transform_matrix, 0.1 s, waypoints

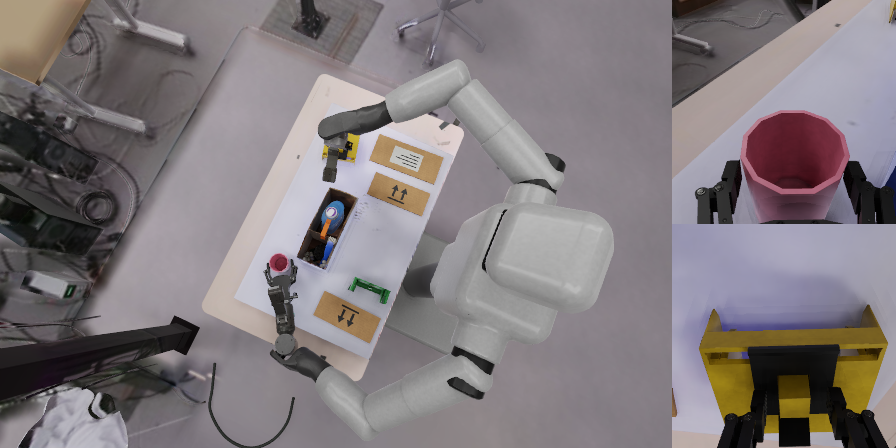R 506 -268 65, 6 -24 -97, 97 24 0, 42. L 517 186 47, 53 -81 -26, -84 -55 0, 72. Camera 313 192 1240, 8 -17 -98, -91 -42 0
right matrix: -0.233 0.970 0.062 0.506 0.940 0.241 -0.241 -0.268 -0.249 0.002 -0.968 0.065; gripper: 0.042
left matrix: 0.139 -0.836 0.531 0.517 -0.215 -0.549 -0.808 0.186 0.967 -0.001 -0.256 0.047; gripper: 0.072

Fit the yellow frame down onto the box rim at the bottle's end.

right matrix: -0.227 0.972 0.063 0.506 0.939 0.235 -0.252 -0.268 -0.260 0.002 -0.966 0.065; gripper: 0.000
left matrix: 0.140 -0.836 0.530 0.518 -0.217 -0.548 -0.808 0.186 0.966 -0.002 -0.258 0.047
